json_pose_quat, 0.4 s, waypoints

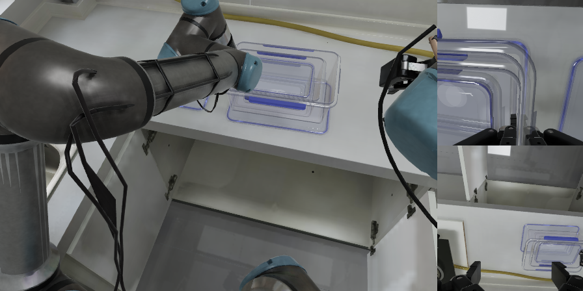R 374 -280 418, 50 -1 -87, 2 100 0, 88. L 705 60 87, 25 -17 -95, 7 99 -16, 6. Camera -14 -72 813, 54 15 -83, 17 -98 -7
{"right": {"position": [0.374, -0.280, 0.418], "rotation": [0.258, 0.012, 0.966, -0.002], "gripper": 0.088}, "left": {"position": [0.705, 0.060, 0.087], "rotation": [0.127, 0.023, 0.988, -0.083], "gripper": 0.006}}

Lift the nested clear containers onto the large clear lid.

{"left": {"position": [0.704, 0.059, 0.079], "gripper": 0.000}}
